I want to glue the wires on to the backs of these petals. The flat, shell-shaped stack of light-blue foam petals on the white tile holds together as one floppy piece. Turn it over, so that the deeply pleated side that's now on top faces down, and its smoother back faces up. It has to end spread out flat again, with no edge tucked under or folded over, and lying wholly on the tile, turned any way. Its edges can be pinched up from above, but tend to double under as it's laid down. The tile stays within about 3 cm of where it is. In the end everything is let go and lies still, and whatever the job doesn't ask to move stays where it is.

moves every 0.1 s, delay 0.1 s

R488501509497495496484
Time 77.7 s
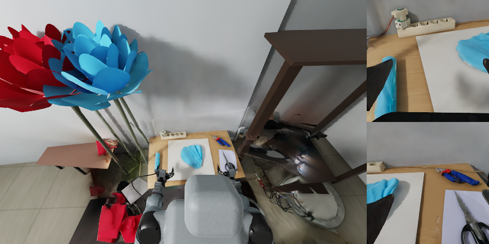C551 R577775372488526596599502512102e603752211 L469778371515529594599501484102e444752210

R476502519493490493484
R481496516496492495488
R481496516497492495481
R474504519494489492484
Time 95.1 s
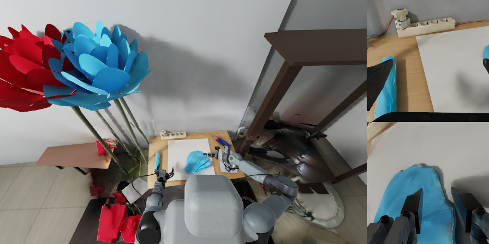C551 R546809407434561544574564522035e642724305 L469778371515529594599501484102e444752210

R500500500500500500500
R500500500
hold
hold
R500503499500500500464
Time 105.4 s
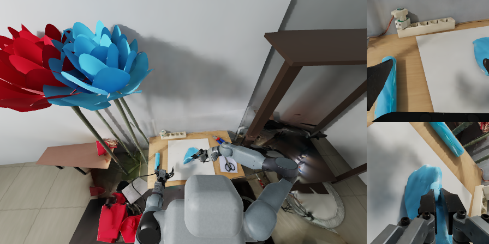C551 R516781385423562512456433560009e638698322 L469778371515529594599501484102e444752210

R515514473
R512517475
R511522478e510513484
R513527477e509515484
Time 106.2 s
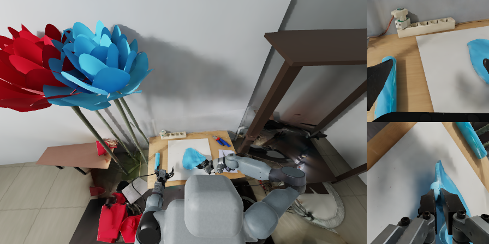C551 R525796370423562513455432557009e645704312 L469778371515529594599501484102e444752210

R503517495
R502513496
R502511497
R501506498
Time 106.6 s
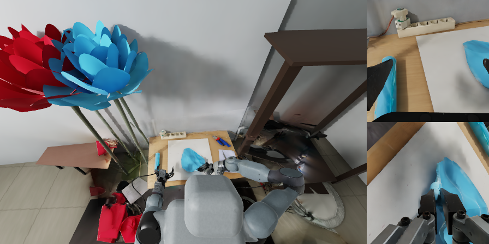C551 R527803368423562512455432558009e645706312 L469778371515529594599501484102e444752210

R501505499
R500506499
R500508499
R501507499
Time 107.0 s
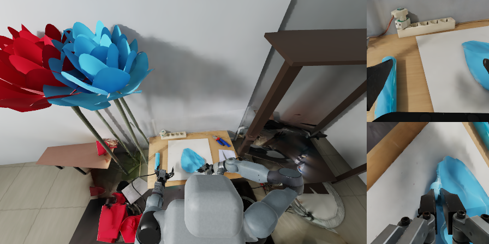C551 R527805368423562512455432558009e644708312 L469778371515529594599501484102e444752210

R501506499
R500504499
hold
hold
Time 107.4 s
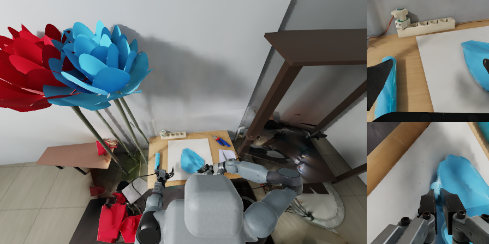C551 R527807367423562512455432558009e644709312 L469778371515529594599501484102e444752210

hold
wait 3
R500500501501499500519
R500500500501499500519
R500499500500500500515
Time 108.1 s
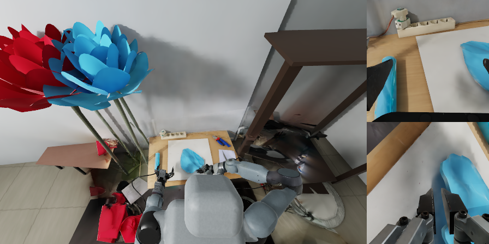C551 R527807367423562512454432557017e644709312 L469778371515529594599501484102e444752210

R500499500500500500505
hold
hold
hold
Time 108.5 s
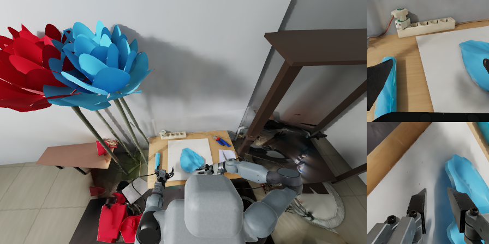C551 R527807367423562512454432557027e644708312 L469778371515529594599501484102e444752210

R511492496
R522484491
R527471492
R526460493
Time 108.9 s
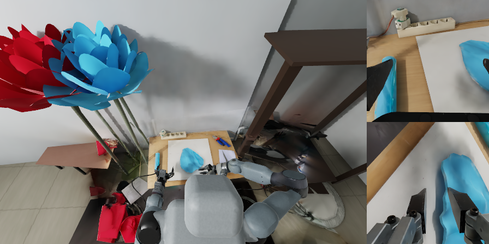C551 R534803365423563512454432557027e648705307 L469778371515529594599501484102e444752210

R520456497
R513457498
R504474499
R500490501e502502494
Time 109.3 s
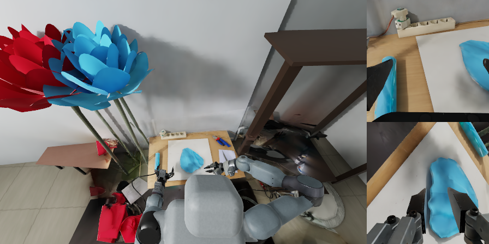C551 R542788364423563512454432557027e654697297 L469778371515529594599501484102e444752210

R499499499e501505497
hold
hold
hold
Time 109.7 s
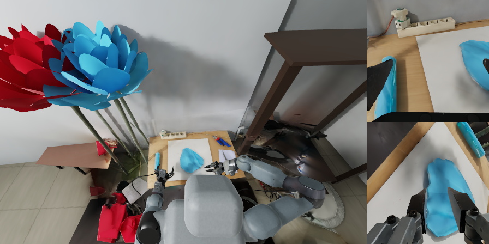C551 R542787364423562512454432557027e655698296 L469778371515529594599501484102e444752210

hold
hold
hold
hold
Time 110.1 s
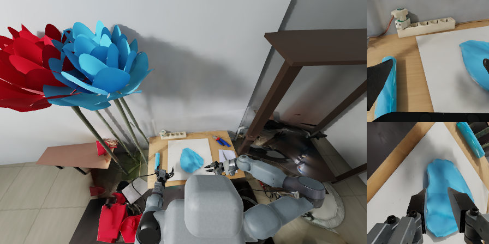C551 R542787364423562512454432557027e655698296 L469778371515529594599501484102e444752210

hold
hold
hold
hold
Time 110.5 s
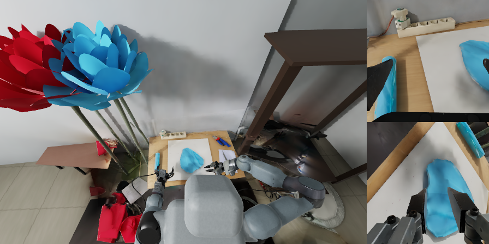C551 R542787364423562512454432557027e655698296 L469778371515529594599501484102e444752210

hold
hold
hold
hold
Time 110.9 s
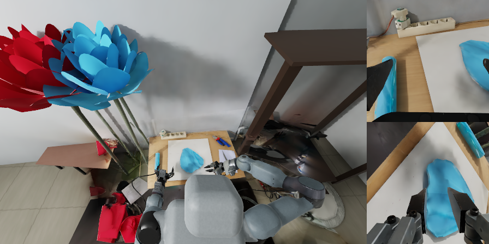C551 R542787364423562512454432557027e655698296 L469778371515529594599501484102e444752210

done
